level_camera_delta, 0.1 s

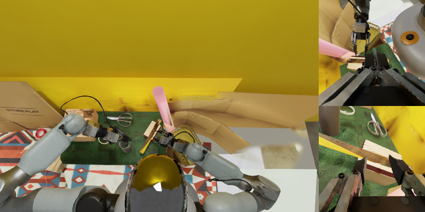R -15 1158 337, -73 49 47, 31 -38 87, 40. L -133 979 254, 80 59 -9, -33 32 -89, 3. Camera 1261, 1 91 42, 100 -1 0

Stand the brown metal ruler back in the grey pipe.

R492503481517492498496 L483480506492493500497
